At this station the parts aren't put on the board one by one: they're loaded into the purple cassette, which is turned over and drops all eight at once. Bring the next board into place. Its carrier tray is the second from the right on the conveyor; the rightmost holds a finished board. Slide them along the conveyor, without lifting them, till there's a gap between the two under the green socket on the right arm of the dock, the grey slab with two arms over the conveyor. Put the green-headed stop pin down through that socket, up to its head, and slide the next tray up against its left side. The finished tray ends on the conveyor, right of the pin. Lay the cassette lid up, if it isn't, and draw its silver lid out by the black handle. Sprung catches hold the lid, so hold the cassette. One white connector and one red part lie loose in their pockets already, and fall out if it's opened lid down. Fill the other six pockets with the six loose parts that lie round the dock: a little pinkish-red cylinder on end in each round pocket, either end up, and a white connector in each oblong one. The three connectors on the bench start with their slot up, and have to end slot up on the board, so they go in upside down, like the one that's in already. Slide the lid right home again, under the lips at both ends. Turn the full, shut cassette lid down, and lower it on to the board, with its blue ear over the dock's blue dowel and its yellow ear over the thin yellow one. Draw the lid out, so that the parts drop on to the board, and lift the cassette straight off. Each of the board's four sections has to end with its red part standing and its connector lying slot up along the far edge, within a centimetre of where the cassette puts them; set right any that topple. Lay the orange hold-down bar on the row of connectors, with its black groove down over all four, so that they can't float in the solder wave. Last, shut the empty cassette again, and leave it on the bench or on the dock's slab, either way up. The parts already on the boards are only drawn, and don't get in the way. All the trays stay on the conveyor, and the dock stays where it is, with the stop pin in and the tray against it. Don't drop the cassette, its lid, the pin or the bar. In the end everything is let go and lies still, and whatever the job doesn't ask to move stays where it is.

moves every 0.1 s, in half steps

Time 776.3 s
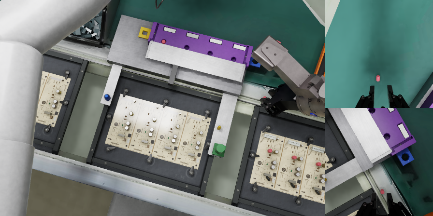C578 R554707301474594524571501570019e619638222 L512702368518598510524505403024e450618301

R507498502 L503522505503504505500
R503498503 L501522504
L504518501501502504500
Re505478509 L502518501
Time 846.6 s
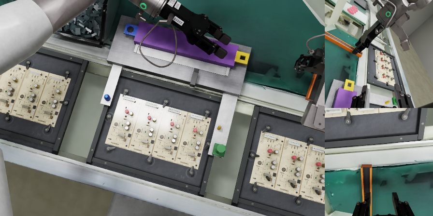C578 R578702314505599513407500536041e610600244 L528677319583525450475437427052e422634294

R531510500e518518483 L515488496491498496500
R520508499502502499500 L512490497493498496500
R517506502 L510492499495498497500
R515504500 L510492499495498497500
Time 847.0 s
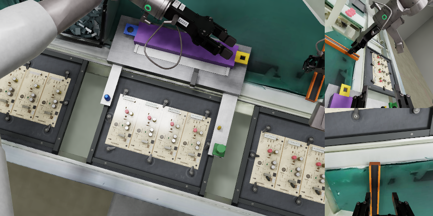C578 R582704314505599514407500537041e612602242 L531676318584521450474434430051e423635294

R514504498 L508492500
R516504500502502499500 L506494500496498499500e503492503
R516504500 L508492500495498497500e505492505
R512506499 L506496498
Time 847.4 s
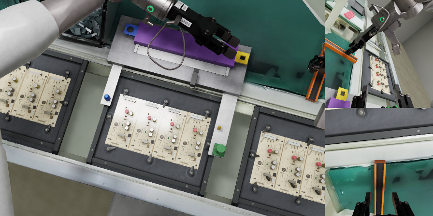C578 R585704314506599515407499538041e613602241 L532675318585518450474432432051e423634294

R504504499 L502498501
L501496502
L501496502
L501496504
L501496504
L501496504
L501496502
L501496502
L501496502
L499496504
L499496504
L499498504
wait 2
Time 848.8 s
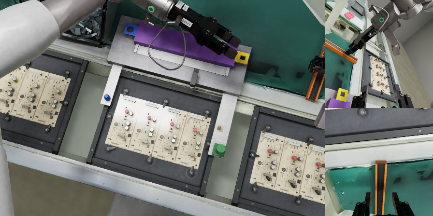C578 R586704314506599515407499538041e613602241 L532675318585518450474432432051e424634295

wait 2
R502520501 L508494498496500499500
R503538503 L513490494491500498500
R503544503 L516490491489498497500
R501538504 L516490491489498497500
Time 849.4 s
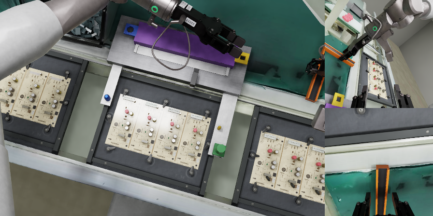C578 R586711315506599515407500538041e612605243 L535673317585514450473428435051e425635295

R501520504500500500460 L518492489489498497500
R501508502500500500460 L518490491489498497500
R501470502500500500471 L516492491489500497500
R498440501500500500479 L518490491489500497500
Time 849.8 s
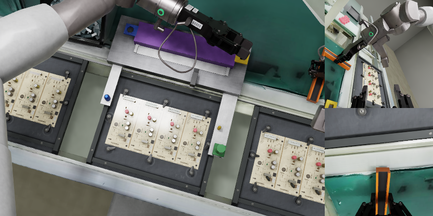C578 R586710314506599513408500538022e613605242 L538671316586508449472424441051e426636295

R493428506510500506479e526482464 L518490491489498497500
R488436503517500510479e535490451 L516492491489498497500
R482452494521502515490 L516490491489500497495
R476458494526500518490 L518490491491498496495
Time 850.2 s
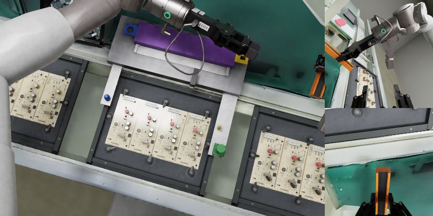C578 R584699314499597525408489538022e618603233 L541669314587502450471421446048e428638294

R475466492528500521490 L519490493491498496500
R474468488529502525490 L516492490489500497500
R472470487531502525490 L516490491489498497500
R472470487531502523490 L517490493489498497500
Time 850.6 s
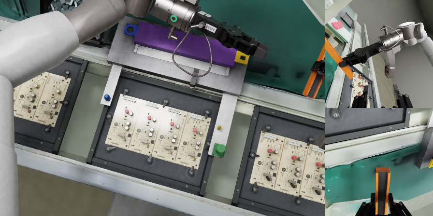C578 R578693313484588545412467533022e625606218 L545667313587497451470418452046e429640294

R471474483529500523490 L516490491489500497500
R471472485529500525490 L518490491489498497500
R473474484529502525490 L516492491489498497500e506522492
R473476484529502523490 L516492490489500497500
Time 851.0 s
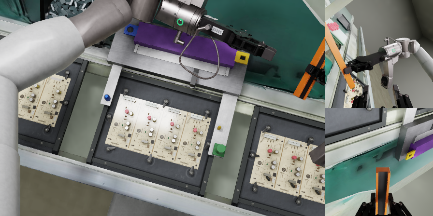C578 R573688311472574560418448525022e628610205 L547665311587492452469415457046e430642293

R473476482529502523490 L518490491488498495500
R473476482529502523490 L517490493489498497500
R472478481529502523490 L511494493493500498500
R472478481529502525490 L503498497
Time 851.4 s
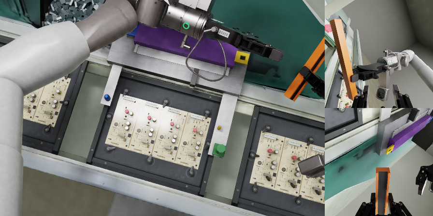C578 R567682308461551577430429511022e629614194 L550664310587487453467413463046e432644293

R472478481529500525490
R474480482529500523490
R473480482527502522490
R472480481527502522490
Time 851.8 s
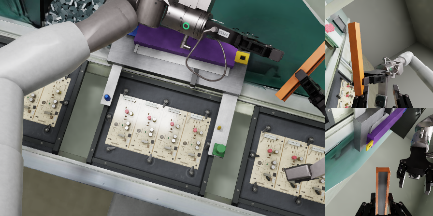C578 R562676306455526586443418495022e629616192 L550664310587487453467413463046e432644293

R468478482529500523490
R470480481529500523490
R482494488514500513490e499520513
R483496490511498511490e499522513
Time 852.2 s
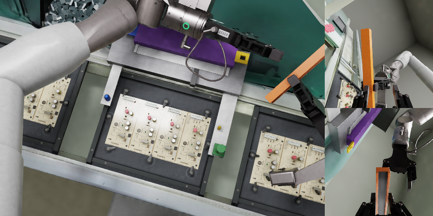C578 R557673303453507588453414482022e629619195 L550664310587487453467413463046e432644292

R485484491518500514490
R483490490518500514490
R490494494510500508490
R491494496508500506490
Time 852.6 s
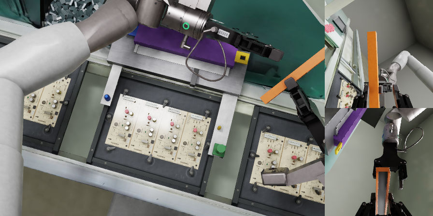C578 R555670301453493588461412472022e628623200 L550664310587487453467413463046e432645292

R493488496510502508490 Le498510494
R488490495513500509490 Le498510494
R488490495513500509490
R489490497510500508490
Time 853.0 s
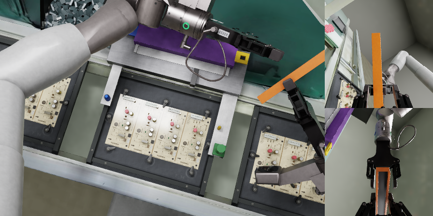C578 R553668300454483587466413465022e627626203 L550664310587486453467413463046e432646292

R493492496508500506490
R498494499
hold
R501494502
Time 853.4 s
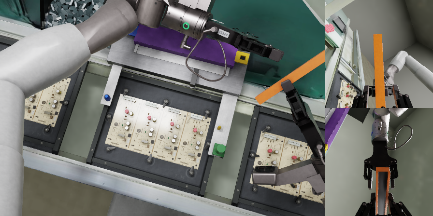C578 R552668300455481587467413464022e627627204 L550664310587487453467413463046e432646292

R501496502
R500496500
R500496500
R500494500
R500494500
R500494500
R500494500
R500494500
R500496500
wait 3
L527496486502498501500
L555492475503498503500
L550486470
L537488478
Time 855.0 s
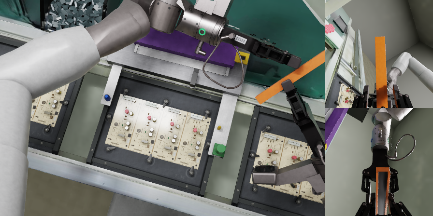C578 R552667300455480587467413463022e627627204 L559663306588489454469413461046e435647292

L531494484
L521494486
L507496494
L501498502500500500460
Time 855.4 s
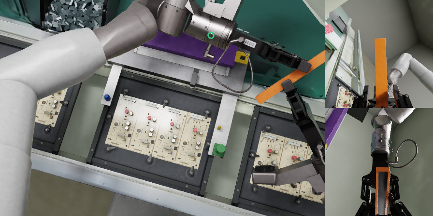C578 R552667300455480587467413463022e627627204 L562662304588489454469413462041e437647292

L501498502500500500460
L500498500500500500466
L500500500502500501479
L501500502502500501479
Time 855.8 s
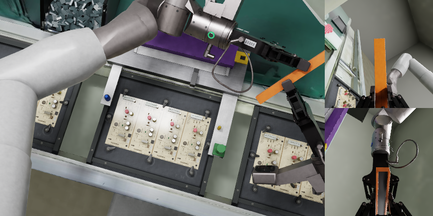C578 R553667300455480587467413463022e627627204 L562662304588489454469413462022e437647292

L499500502502500501479
R500500500500500500521
R500500500500500500521 Le499506496
R500500500500500500518 Le499508496
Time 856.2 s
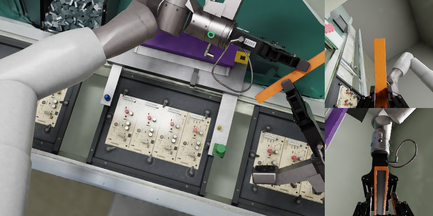C578 R553667300455480587467413463038e627627204 L562662304588490453470413461022e437647292

R500500500500500500505
hold
hold
hold
R514510476495500497500
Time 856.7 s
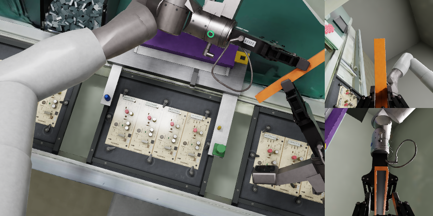C578 R553667299454480587467413463042e627626203 L562662305588490454469413461022e437648292

R526520452490498494500
R528526464482498488500 L472508505507502502490
R517520487477498483500 L445518511514504507490
R508504500484500488500 L450518515512500505490
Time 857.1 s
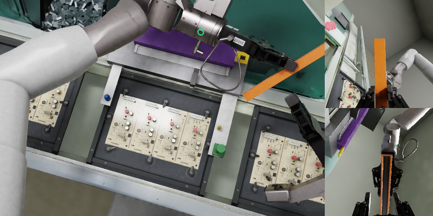C578 R556672294451495587461412473042e628621193 L556664306588494452471415457022e433646292

R507504502484498486500 L453522504519504509490
R503516503476496481500 L448532491531508515490
R508512508473496478495 L439532496535508515490
R505508509473496478495 L440532493535508515490
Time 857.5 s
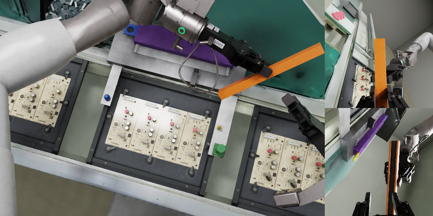C578 R556676294449518584449415487040e628617186 L545671304585513448476423441022e425641292

R505506511473496478494 L440532491535508515490
R501506510473496478500 L440532491535508515490
R499506513473496478500 L438532492535510515490e453480488
R495506512473494478500 L440534491535510515490e455482485
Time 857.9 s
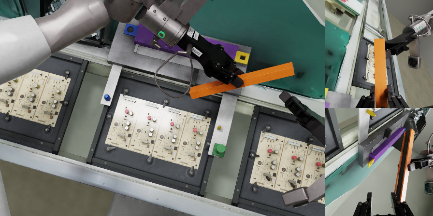C578 R556680295452544576436423504036e628616185 L533679302578536449479438424022e415636291

R491506513475494478500 L442528493533508514490
R489506513475494478500 L440530493535508515490
R485508512473492478500 L438532492535508515490
R485508512473492478500 L439532489535508515490
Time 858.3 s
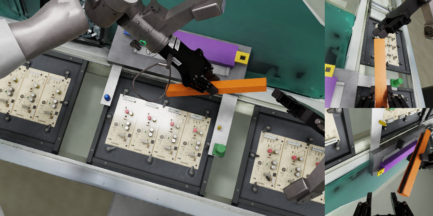C578 R554683297457565563425436515036e629615194 L522685301570556456480456412022e407631287

R485508514473494478500 L439532489533508516490
R483510515473494476500e494500586 L439532489533510516490
R482508517473492476500e488500594 L439534489535510515490
R477512514472492479500 L439532489535508515490e458490468
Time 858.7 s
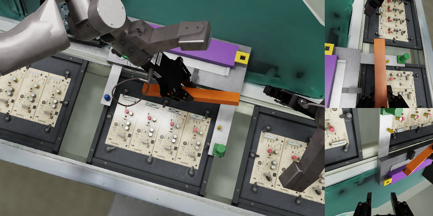C578 R551686299468583545415454524036e627613212 L510693299560574469478478405022e399627283

R477514514472494479500 L441532489533508516490e460494467
R477510516472494479500 L443534488531508515490
R477510516471494477500 L451540488526508512490
R479510516473494478500 L457544487522506511490
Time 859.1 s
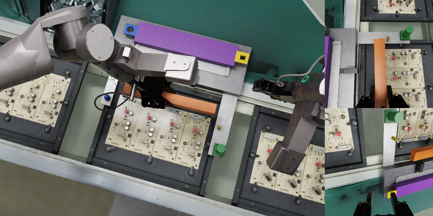C578 R547689300480595525408473528036e620610231 L499700298551584483474497403022e392625277

R485506512484494488500 L472530489512502507490
R490506509489496490500 L485530491
R495508505487498489500 L493534498
R491506506487498489500 L493536498501500502490
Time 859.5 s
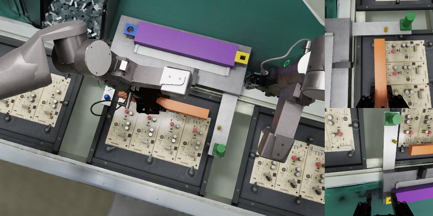C578 R545690302487598515405483528036e614608241 L497706297549586487474500404022e391626276

R493504506489498490500e468468535 L497530497
R495504503492498494500e472462528 L498524499
R502502506496500493500 L498518499
R500504506492500492500 L498510499
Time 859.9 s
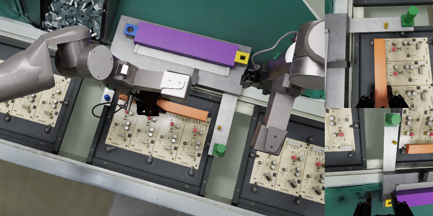C578 R543691303491599509405489528036e608603247 L497709297549586487473500404022e392627276

R495506503487498491500 L498506499
R491506506487496489500e450466538 L498504501
R491508506484498488500e442458540
R500502508491498490500
